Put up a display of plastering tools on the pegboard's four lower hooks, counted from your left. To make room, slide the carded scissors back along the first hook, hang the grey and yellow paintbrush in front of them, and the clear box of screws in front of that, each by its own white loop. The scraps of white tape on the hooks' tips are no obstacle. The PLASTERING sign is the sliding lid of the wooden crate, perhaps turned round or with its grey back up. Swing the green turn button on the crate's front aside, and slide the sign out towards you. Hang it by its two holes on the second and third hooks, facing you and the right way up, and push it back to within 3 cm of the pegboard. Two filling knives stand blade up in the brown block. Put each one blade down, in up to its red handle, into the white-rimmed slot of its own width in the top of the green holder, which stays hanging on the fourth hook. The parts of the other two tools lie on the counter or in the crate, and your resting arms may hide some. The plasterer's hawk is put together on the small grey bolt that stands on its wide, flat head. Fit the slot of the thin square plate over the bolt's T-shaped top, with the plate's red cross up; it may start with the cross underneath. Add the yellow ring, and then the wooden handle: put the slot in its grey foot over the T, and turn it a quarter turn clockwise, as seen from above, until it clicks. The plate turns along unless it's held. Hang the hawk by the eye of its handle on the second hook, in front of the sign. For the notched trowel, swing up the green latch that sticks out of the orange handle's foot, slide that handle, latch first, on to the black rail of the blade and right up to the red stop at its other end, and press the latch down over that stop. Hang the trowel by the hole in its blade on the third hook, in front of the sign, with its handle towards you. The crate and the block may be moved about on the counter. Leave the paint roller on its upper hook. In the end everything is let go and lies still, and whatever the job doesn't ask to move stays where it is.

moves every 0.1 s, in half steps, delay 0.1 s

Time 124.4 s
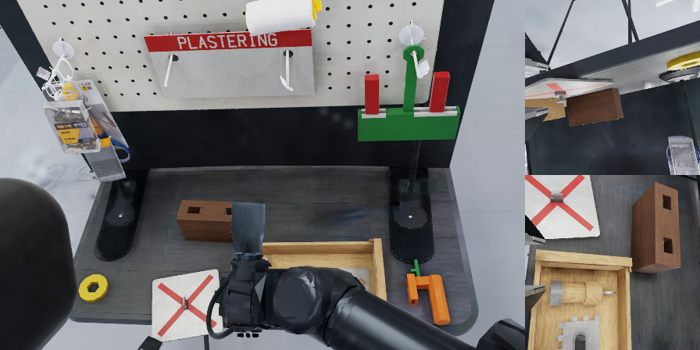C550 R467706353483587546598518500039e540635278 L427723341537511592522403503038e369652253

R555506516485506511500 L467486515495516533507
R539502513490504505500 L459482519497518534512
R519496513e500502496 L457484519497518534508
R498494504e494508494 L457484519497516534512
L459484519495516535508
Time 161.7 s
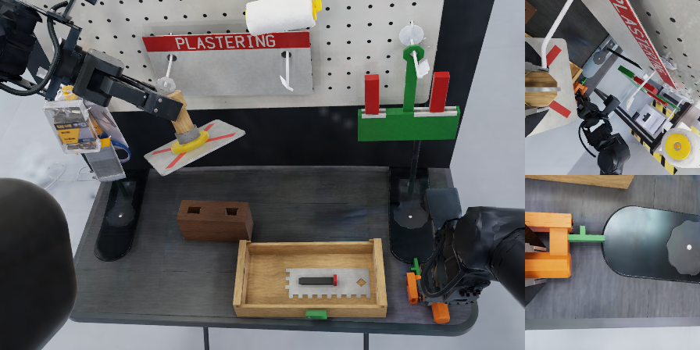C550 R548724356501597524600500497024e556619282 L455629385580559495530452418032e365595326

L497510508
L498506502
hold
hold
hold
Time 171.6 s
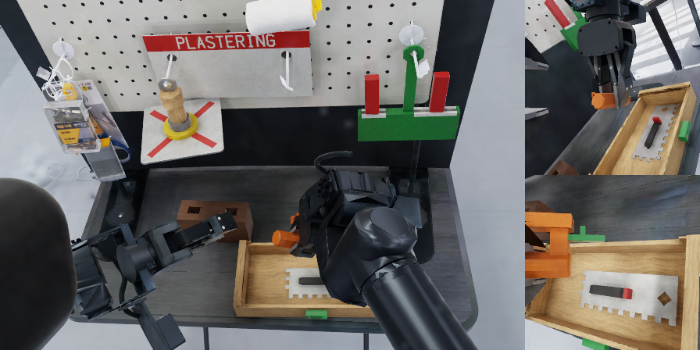C550 R490696371461589524497525403024e534641274 L466670364572538557442578521038e353636288

L534546477508488495500
L529538482506490498500
L519526488502494500500
L515522489502496498500
L510518495504494498500
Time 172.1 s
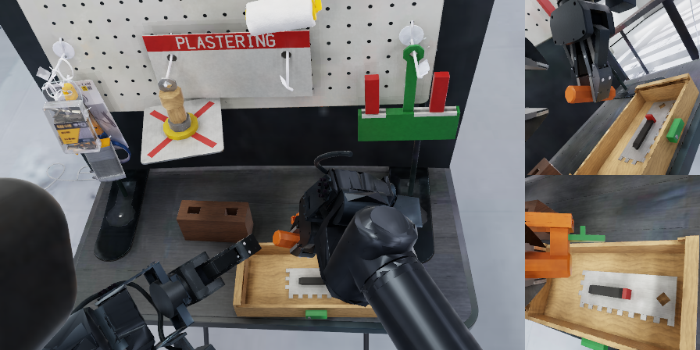C550 R491696371461589524497525403024e535640275 L473680361567532567441578522038e363645282

L513522489502494500500
L513518491
L511516493502496500500
Re510494503 L510514495e521512482
Re510492505 L511516491502496498500
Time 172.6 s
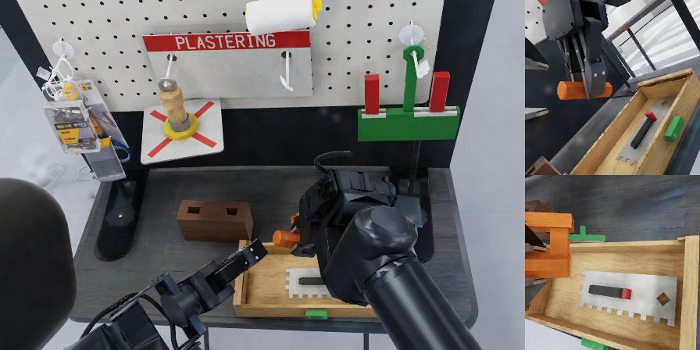C550 R491696371461589524497525403024e535640275 L475683361564529571440577522038e368647280

L506512496
L504508496
hold
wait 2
L511508511
L524514522
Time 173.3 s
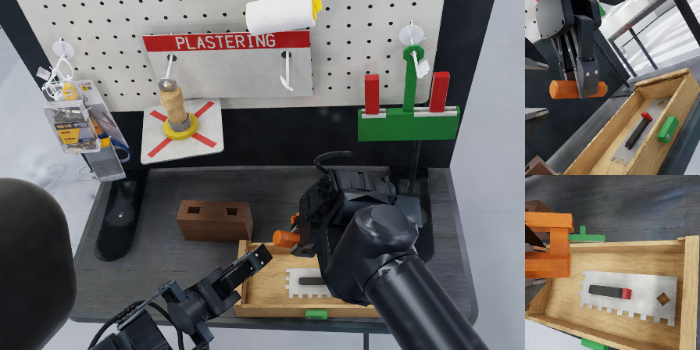C550 R491696371461589524497525403024e536639275 L476686360563528573440577522038e371649277

L532512530502500498500
L530510528
L520506519
L515502517
L514502519
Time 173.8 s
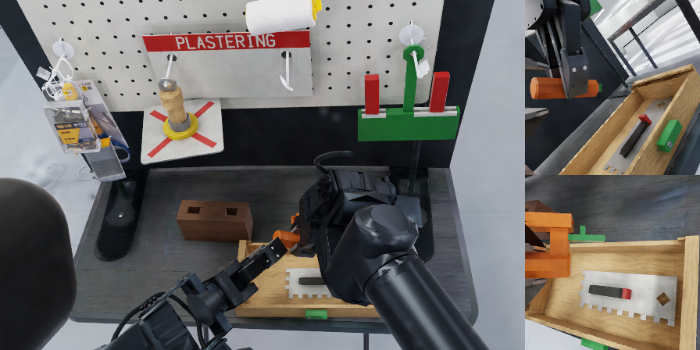C550 R491696371461589524497525403024e536639275 L482689364563527573441578522038e378650280

L514502519
L509500511
L509500509
L509502511
L511502513
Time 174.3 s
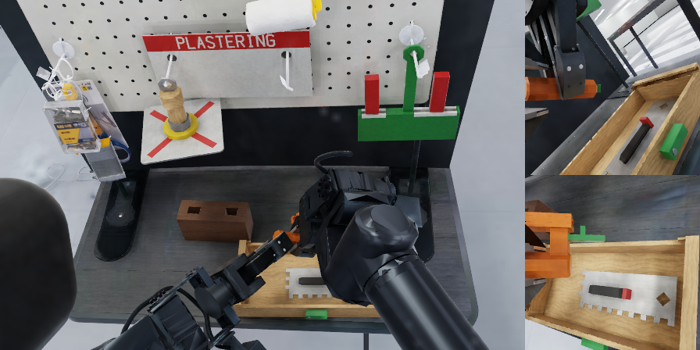C550 R491696371461589524497525403024e536639275 L484690367563527573441578522038e382650282

L511502513
L509500511e508494519
L505500508500500500472e501494518
L502498504502500500472
L498500502500500500481
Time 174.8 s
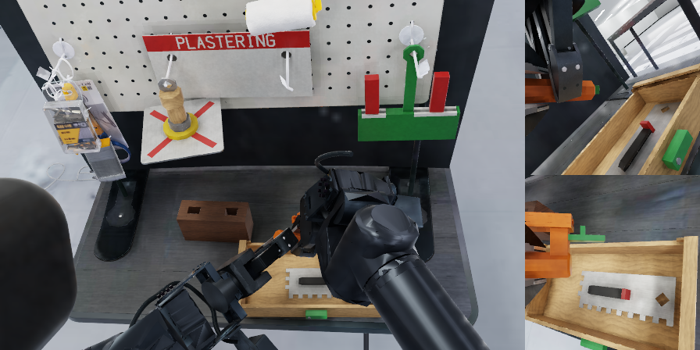C550 R491696371461589524497525403024e536639275 L486690369563527573441578522027e384649285

L500498502500500500488
L500498502500500500487
L500498502500500500487
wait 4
R500500498500500500514
R500500498500500500507
R509480493
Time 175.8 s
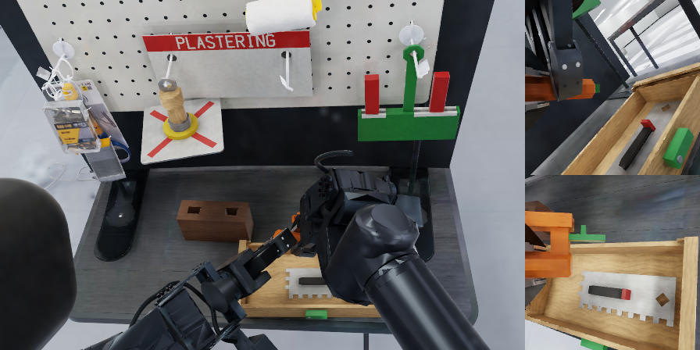C550 R491695371461589524497525403028e537639275 L486690370563527573441578522024e384649285

R521462488
R541460489498502494500
R551470488495504490500
R561504491491506485519
R566530497488506481519
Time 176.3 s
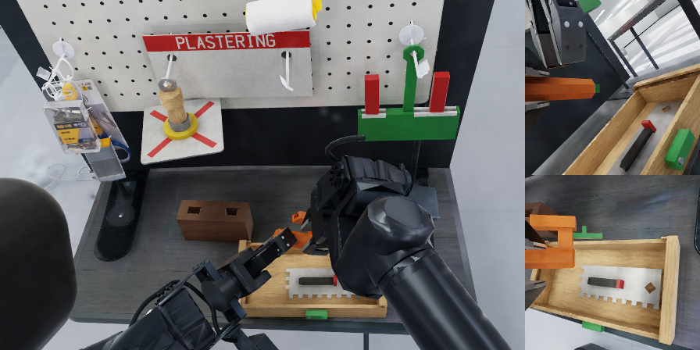C550 R496689367464591522498522403030e540637273 L486690370563527573441578522024e384649285

R552532498491504485513e521478516 Le495494510
R550534498491504483522e518478521 Le495494512
R558544499486506477519
R548540498488506481513
R538544501488506479500 L490500495497500492490
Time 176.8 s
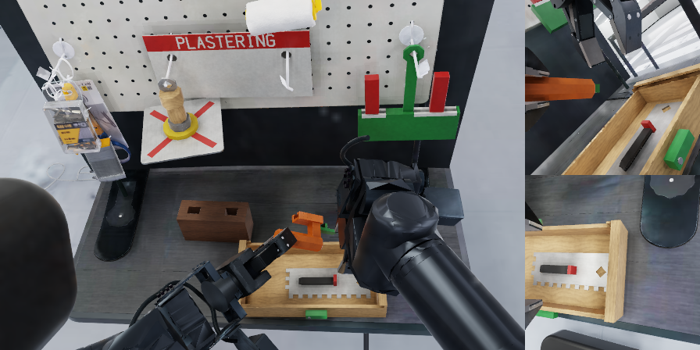C550 R510698366480597512497511401066e543633278 L486690370563527573441578522024e383648286

R538558501484506473500 L481500489495498484490
R522540502489504483500e487488535 L483504491495498488490
R512530505493502487500e488486531 L479506486493498483490
R517534507493502483500 L471500482490496473490
R510526503493502487500 L458506477486494469490
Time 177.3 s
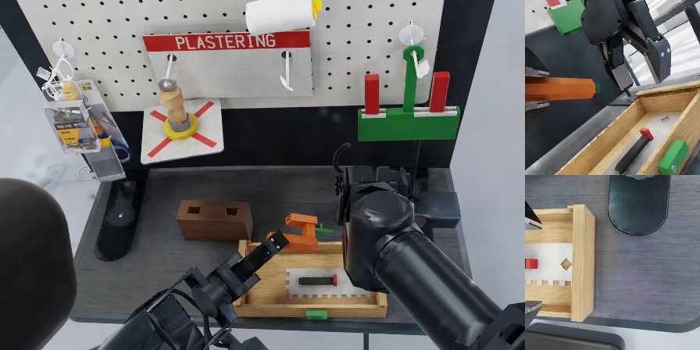C550 R515708365494600503495503400067e540632284 L483690368565522573450585519024e381649284

R504508504 L456506473485494465490
R508498505 L454506472485496465490
R506500504 L456510471485496465490
R506500502e512488505 L456508473485494465490
R506500502e515486507 L456508473485494465490
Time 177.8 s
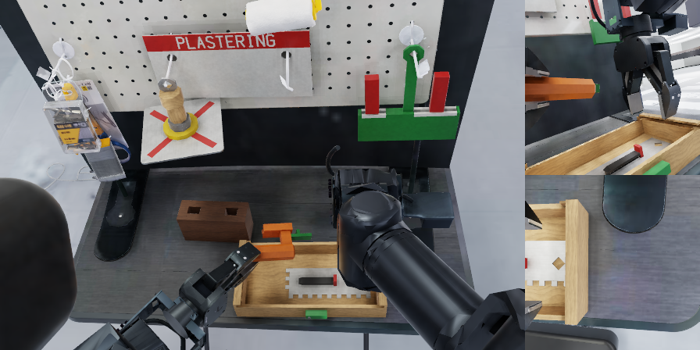C550 R516711365499600499494499400067e537632287 L472690363567509574482598505024e373651274

R510496505 L456506471485496465490
R506498506 L454506474485496465490
R506498504 L456506473487496465490
R506498504 L456506473487494465490
R506500504 L456508473485494467490
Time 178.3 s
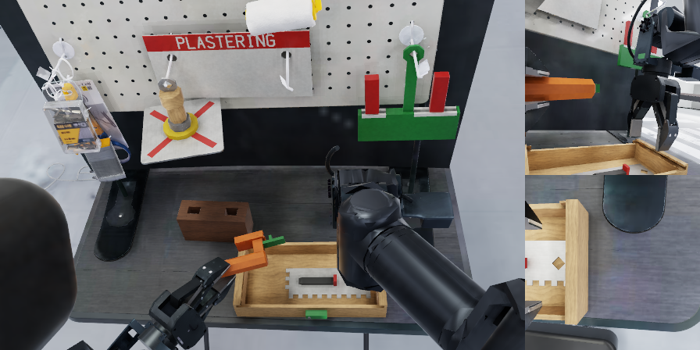C550 R516711366500600499495499400067e538630288 L461690357564496576515599493024e368651266

R506500504 L456508473485496465490
R506500502e512488505 L454506474485496465490
R504498502e513486507 L454508476485496467490
R510496505 L456506475485496467490
R506498506 L458508477488496469490
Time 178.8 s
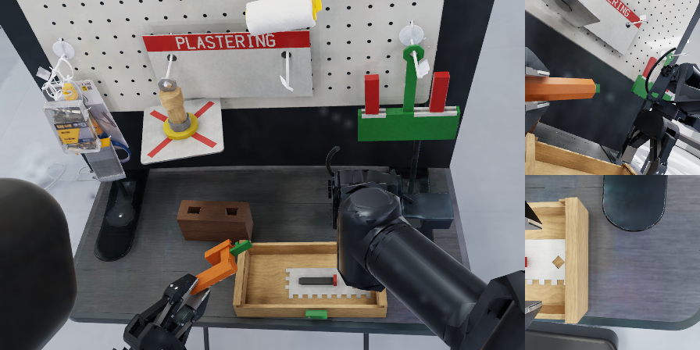C550 R516711365499600499494499400067e539629289 L452690351559487580544588483024e365650261

R506500504 L473506484492496479490
R506500504 L479506488493496485490
R506500504 L481500487493498483490
R504498502 L481502487493498485490
Re510490505 L481504491495498488490
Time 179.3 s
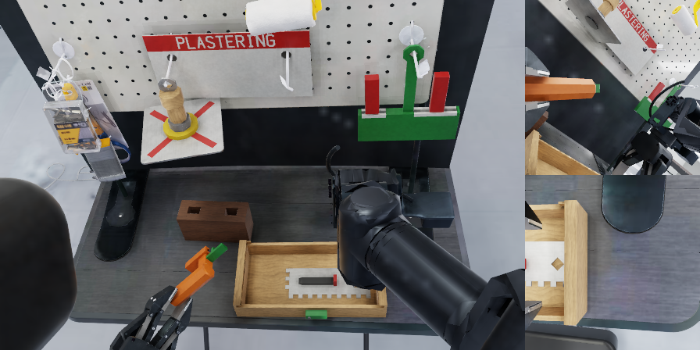C550 R516711366500600499494499400067e539628289 L444691347553481583562575477024e364650259

Re510488505 L489502493497500492490
R506498504 L489502493497500492490
R504498504 L487500493497498490490
R504500502 L485502491495498488490
R504500502 L489502493495498490490
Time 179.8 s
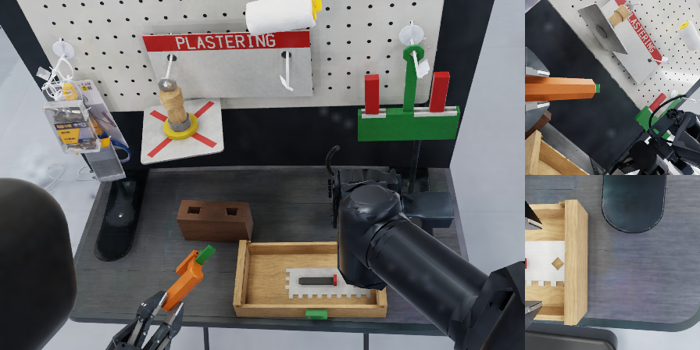C550 R516711366500600499494499400067e540627290 L441691346550480584568569476024e363649258

R504500502 L494502494
R504500502
R504500502
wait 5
R500522500
R498540500
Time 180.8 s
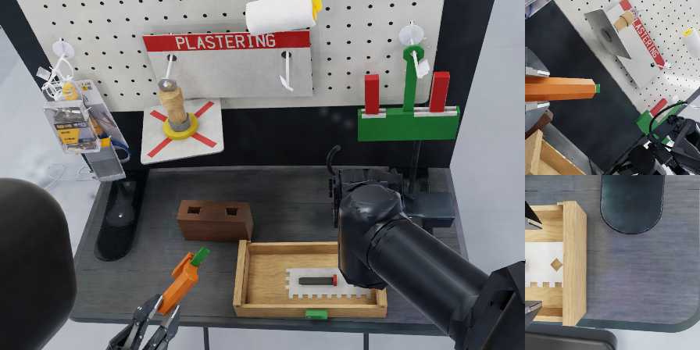C550 R517712366500600500494500400067e540627290 L440691345549479585571566475024e363649257

R496534496
R496530494
R498530496
R496522494
R496520494
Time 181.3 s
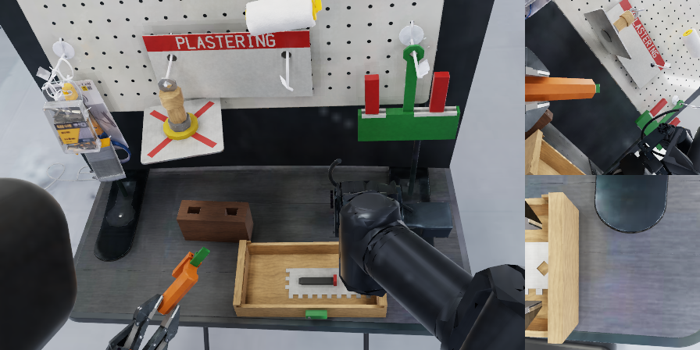C550 R517718367500600501494501400067e536628291 L440691345549479585571566475024e363649257

R496522496
R496522496
R498520496
R496516496
R496514496
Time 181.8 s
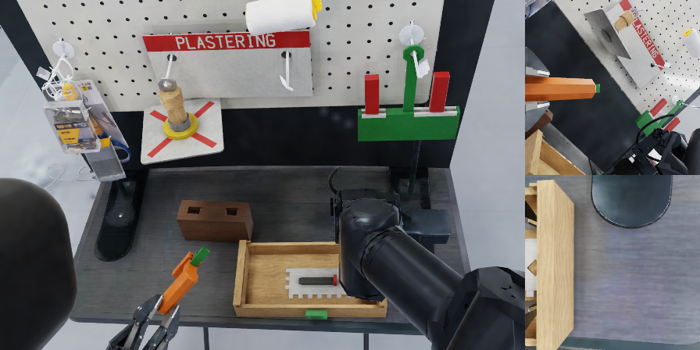C550 R517723367500600500494500400067e534629292 L440691345549479585571566475024e363649257

R496516496
R498516496
R498510496500500502480
R496504498500500502480
R496504498500500500485
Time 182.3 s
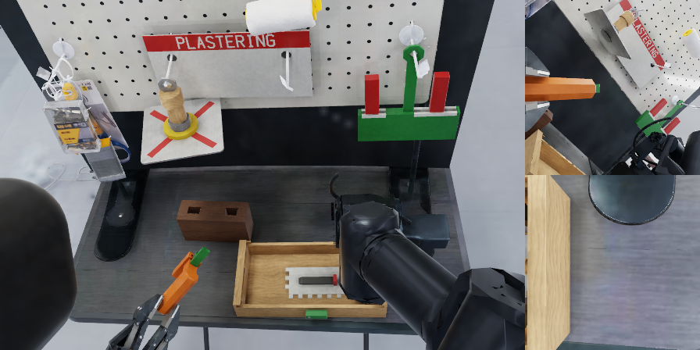C550 R517726366500600500494500400062e532630292 L440691345549479585571566475024e363649257

R497504492498500500492
R497504492
R497506492
R498506494
R498506494
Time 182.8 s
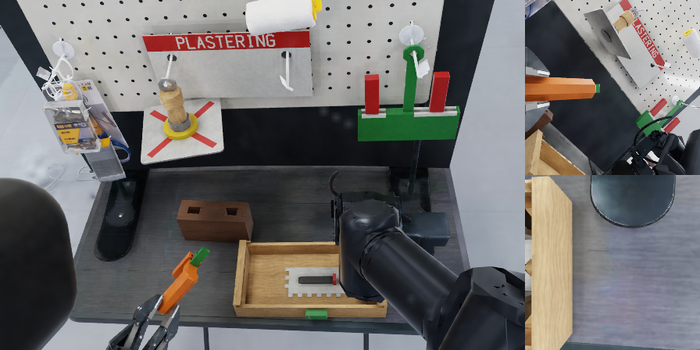C550 R517725367500600500493500400049e533629292 L440691345549479585571566475024e363649257

R498506494
R498506494
R498506494
R498506494
R498506494
R498506494
R498506494
R498506494
R498506494
R498506494
R498506494
R498506494
R498506494
R498506494
R498484494
R498460494
R498446496502498500514
R498444498502498500515
R498454500500500500516
R498460504500500500509
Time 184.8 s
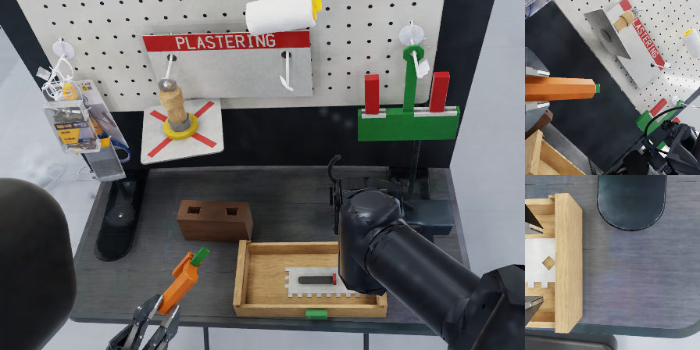C550 R517716366500600500493500400059e538628290 L440691345549479585571566475024e363649257

R498476506502498500505
R498490506
hold
hold
R498520502
R498540502
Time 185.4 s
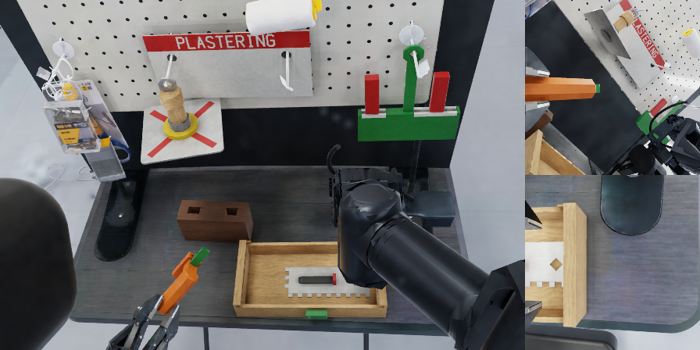C550 R517711367500600501494501400067e540627290 L440691345549479585571566475024e363649257

R498534496
R497530492
R498532496
R498524494
R497520492
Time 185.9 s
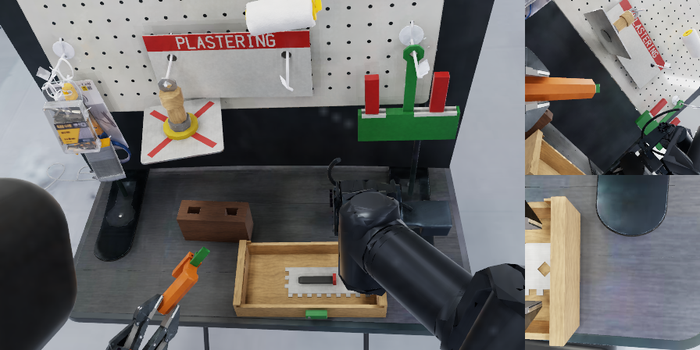C550 R517718367500600501494501400067e536628291 L440691345549479585571566475024e363649257

R496520496
R496522494
R498520494
R498518494
R498518494
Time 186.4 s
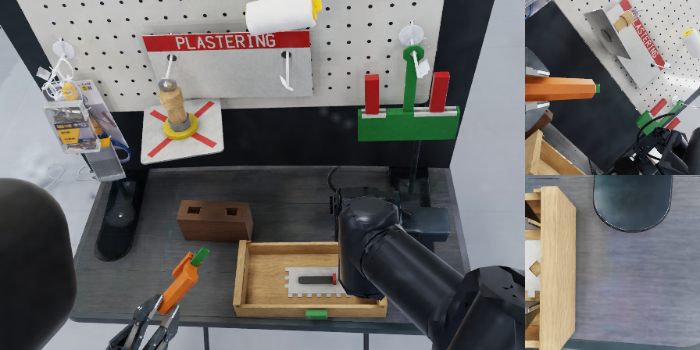C550 R517722367500600501494501400067e534629292 L440691345549479585571566475024e363649257

R496518494
R498518496
R498512496498500502479
R498504496498500502479
R498500498500500500485
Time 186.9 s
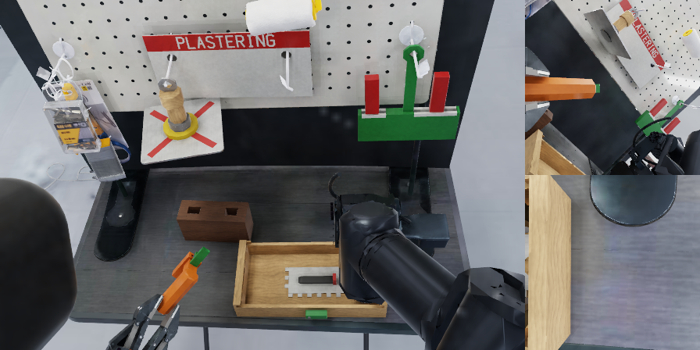C550 R517726367500600500494500400061e532630293 L440691345549479585571566475024e363649257

R496500500500500500488
R498500498500500500488
R500500498500500500488
hold
hold
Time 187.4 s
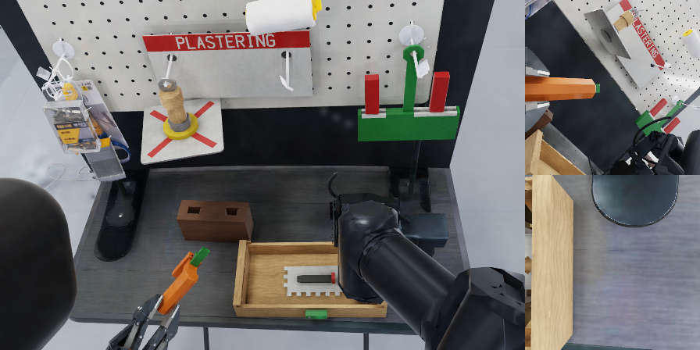C550 R516725367500600501494501400059e533630292 L440691345549479585571566475024e363649257

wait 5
R500474502
R500448502
R495420508506496500490
R489404511510492497490
R477416514519486492490
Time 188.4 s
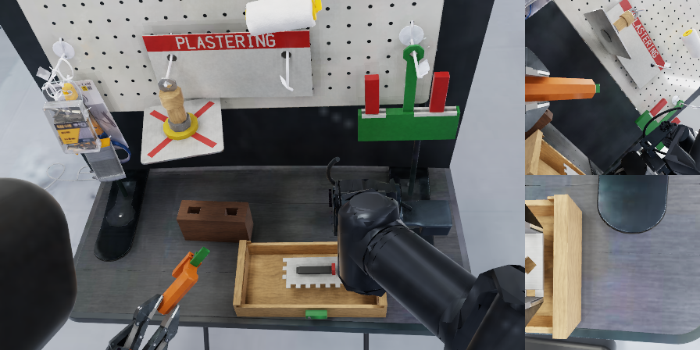C550 R516714367501600502495502400059e538628290 L440691345549479585571566475024e363649257

R469434516529478490490
R461448509531476490490
R464452505529476488490
R462452505529476488490
R462450507529476490490
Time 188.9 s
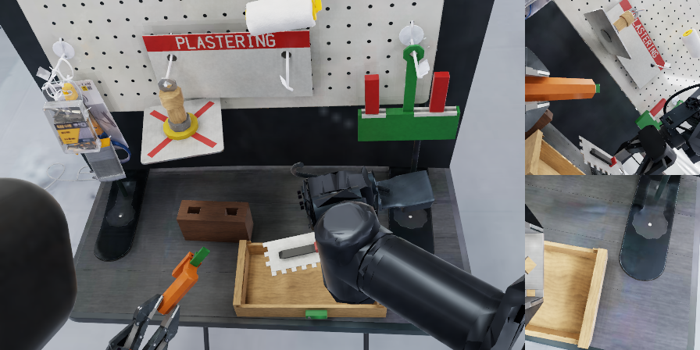C550 R510699371508596525512524404059e546626286 L440691345549479585571566475024e363649257

R464450505529476490490
R466450507529476488490
R464452507529476488490e509504485
R462450507529476488490e507506485
R464452507529478490490
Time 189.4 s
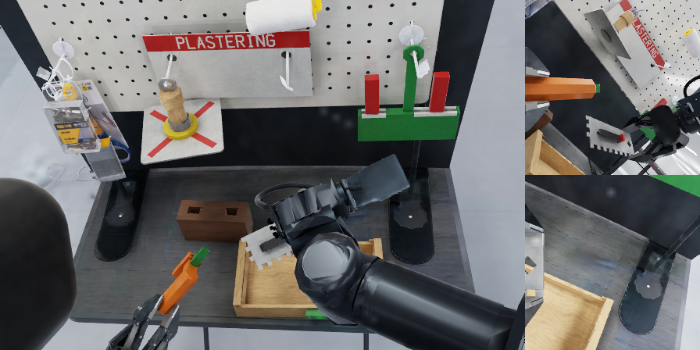C550 R501684374510583555537548421059e550625282 L440691345549479585571566475024e363649257

R464452507529478488490
R464452505529476488490
R464450507529476488490
R467448511529478488490
R465448511529476488490
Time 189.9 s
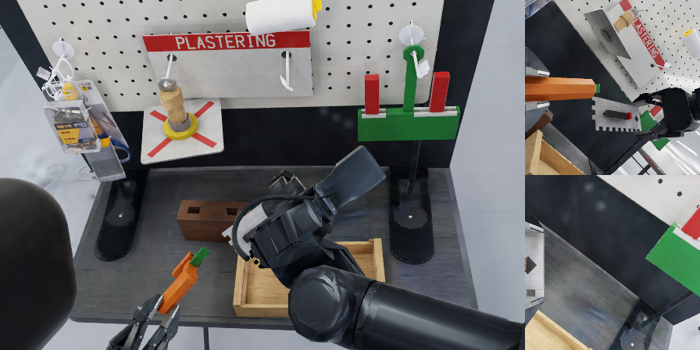C550 R493670376505564577556562445060e552624281 L440691345549479585571566475024e363649257

R467450511529478488490
R471452508527480488490
R472460506521482490490
R479466508519486492490
R488482505512492495490e500504494
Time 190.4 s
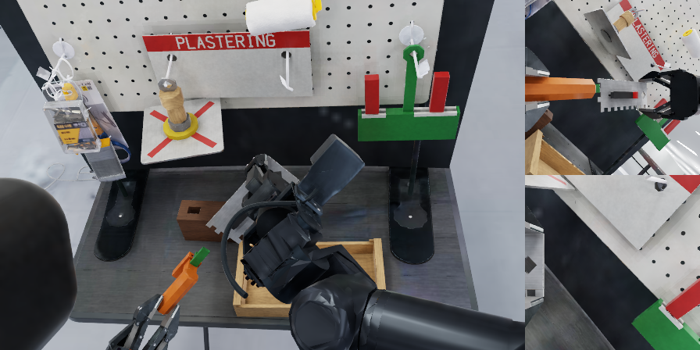C550 R485658379496544590570566471060e554623281 L440691345549479585571566475024e363649257

R496498500e500506494
hold
hold
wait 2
L513492515500498502490
L526486530500494502490
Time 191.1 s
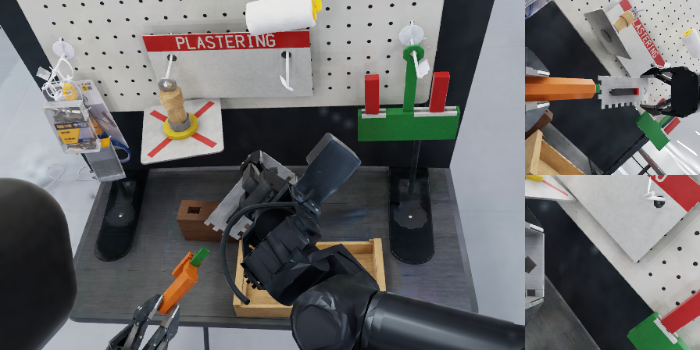C550 R485657379494541591571565475060e554623280 L440691345549480585571566475024e363650258

L533478532
L530476526
L518484525
L512492525
L504504530
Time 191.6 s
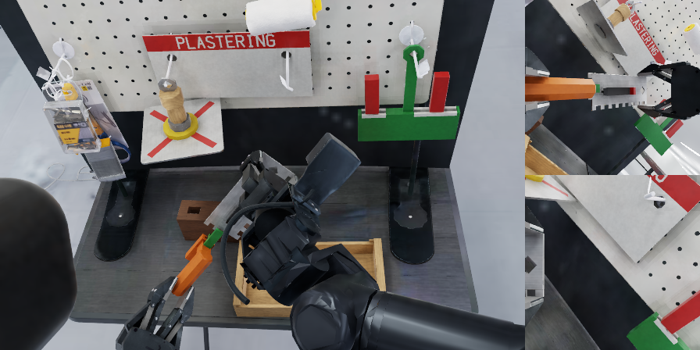C550 R485657379494541591571565475060e554623280 L446688351547480586571566477024e367651259

L501510534
L499512538
L499512538
L491512519
L486514499
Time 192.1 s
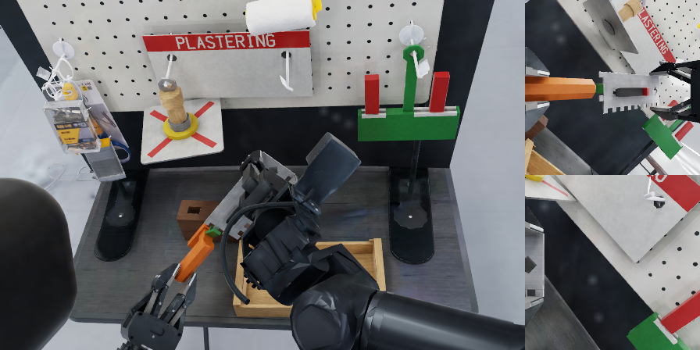C550 R485657379494541591571565475060e554623280 L445691358547480586571566477024e370652264

L494500468
L504486450
L510482445
L506488453
L516482475
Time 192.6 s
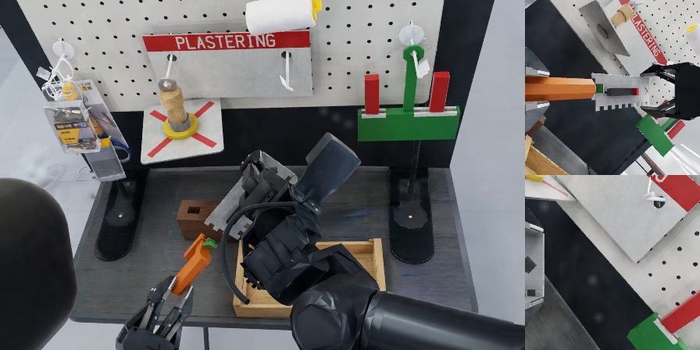C550 R485657379494541591571565475060e554623280 L445689351547479586571566477024e368651259

L529478492
L541468509
L547464516
L531474512
L512488505
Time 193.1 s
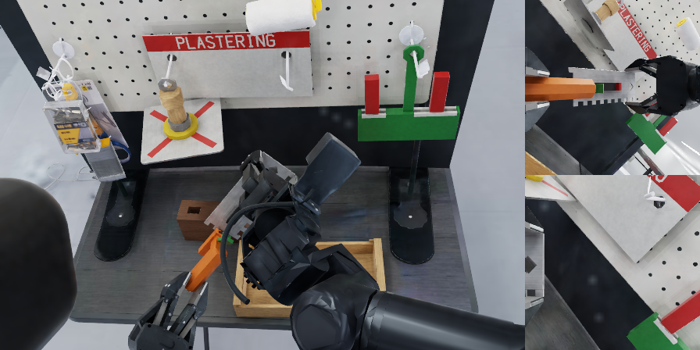C550 R485657379494541591571565475060e554623280 L453683350547480586571566477024e369651257

hold
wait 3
L504498506498498500490
L507496511
L509490511
L509490509
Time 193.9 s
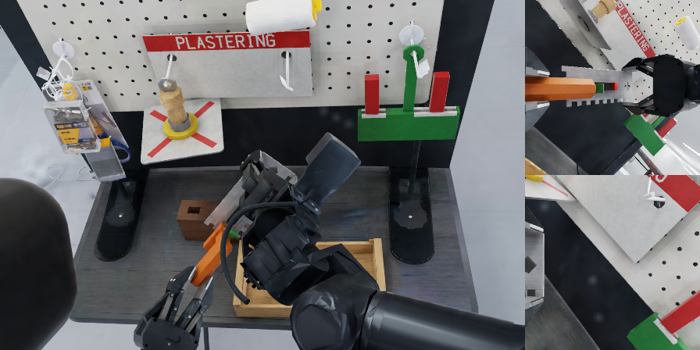C550 R485657379494541591571565475060e554623280 L454682351546481586571566477024e370652257

L511488507
L511488507
L513486509
L515482509
R494502498 L521476510
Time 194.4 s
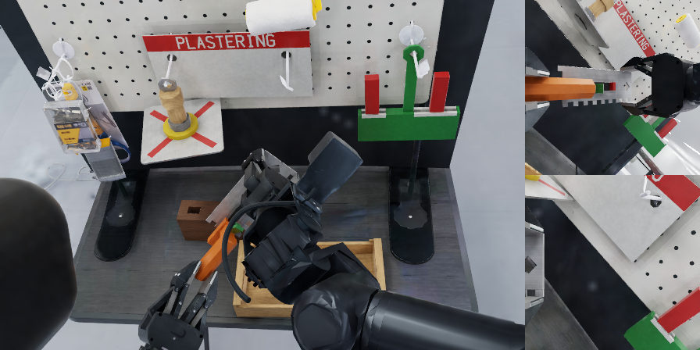C550 R486657380495540591571565475060e554623280 L456681353546482587571566477024e372652257

R492502497 L525470510504504498490
R490504495 L529466512504504498490
R487508491 L533462511504504496490
R485510489 L537458509504504496490
R487510491 L533462509
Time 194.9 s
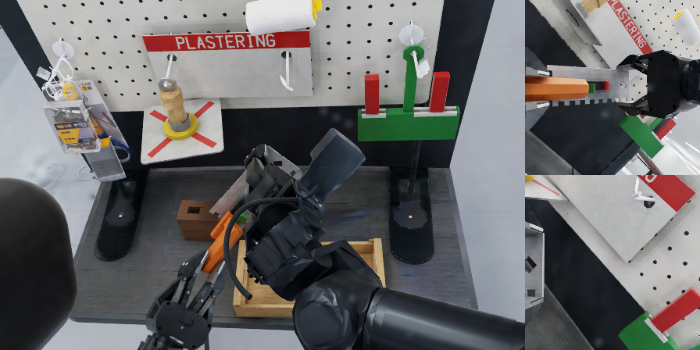C550 R486656381496539592571566475060e554623280 L459678355546482587571567476024e373653258

R487510491 L531462508504502496490e507500517
R487510491 L527466506e506500520
R489508491 L525468506504504498490
R489508493 L519474507
R491508493 L514480505
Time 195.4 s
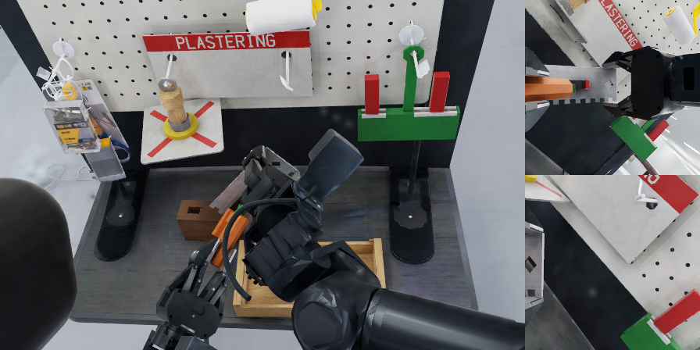C550 R486656380495540592571566475060e554623280 L465673357547481587571567476024e375653261

R494508494 L510484501
R494508494 L510484499
R494508494 L508486499
R494508494 L508486499
R494508494 L508486499
R494508494 L508486499
R496506494 L508486499
R496506496 L508486499
R498506496 L506488500
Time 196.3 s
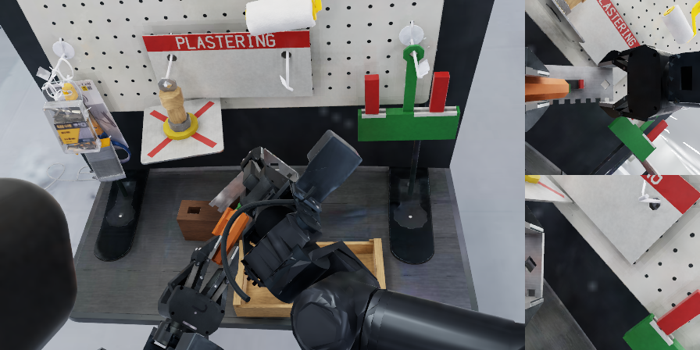C550 R485656380495540591571566475060e554623280 L466672357547481586571567476024e375653261

R500504498 L502494500
R506496504 L494506502
R506496504 L494506502
R506496504 L496504502
R506496504 L496504502
R506496504 L496504502
R506496504 L496504502
R506496504 L496504502
R506496504 L496504502
R504496504 L496504502
R504496502 L496502500
